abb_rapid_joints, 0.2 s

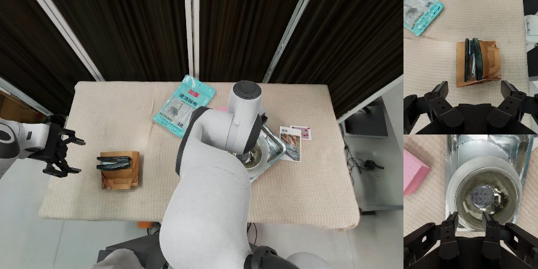R joints -88 -36 105 -135 43 130 -15, 455 -132 104, -8 -7 -99, -69 -71 11, 40. L joints 20 -12 13 -149 -23 123 87, 350 393 184, 4 -42 -91, -99 -10 1, 85. Camera 182 -13 877, 37 2 -93, 6 -100 1
T_ROB_R: MoveAbsJ [-88.0,-35.5,105.1,-135.5,42.9,130.1,-15.0], vmax, fine, tool0;
T_ROB_R: g_MoveTo 40.0;
T_ROB_L: MoveAbsJ [19.7,-11.8,13.4,-149.0,-23.1,123.4,87.0], vmax, fine, tool0;
T_ROB_L: g_MoveTo 85.0;

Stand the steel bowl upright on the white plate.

T_ROB_R: MoveAbsJ [-91.9,-38.4,108.1,-131.4,42.3,127.5,-13.5], vmax, fine, tool0;
T_ROB_R: g_MoveTo 40.3;
T_ROB_L: g_MoveTo 84.7;
